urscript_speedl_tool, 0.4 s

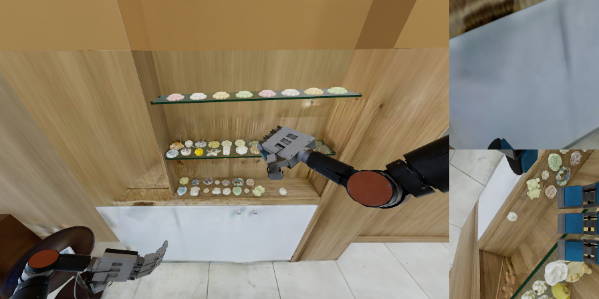R 185 362 439, 36 91 18, -7 22 -97, 39, tips -99 -62 138, -101 -114 137, -76 -131 134, -50 -148 131. L -426 765 342, -27 37 89, 96 4 27, 145, tips -105 36 147, -157 205 127, -127 222 126, -95 235 127. Base. Camera 691, 0 53 85, 100 1 0

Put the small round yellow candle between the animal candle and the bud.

speedl(in_tool([-0.031, -0.153, -0.077, 0.01, -0.20, 0.19]), a=5) # right
rq_move(180) # right
set_thumb([0.000, 0.000, 0.000]) # right
set_index([0.000, 0.000, 0.000]) # right
set_middle([0.000, 0.000, 0.000]) # right
set_ring([0.000, 0.000, 0.000]) # right
speedl(in_tool([0.000, 0.000, 0.000, 0.00, 0.00, 0.00]), a=5) # left
rq_move(1) # left
set_thumb([0.000, 0.000, 0.000]) # left
set_index([0.000, 0.000, 0.000]) # left
set_middle([0.000, 0.000, 0.000]) # left
set_ring([0.000, 0.000, 0.000]) # left
set_base([0.000, 0.000, -0.004])
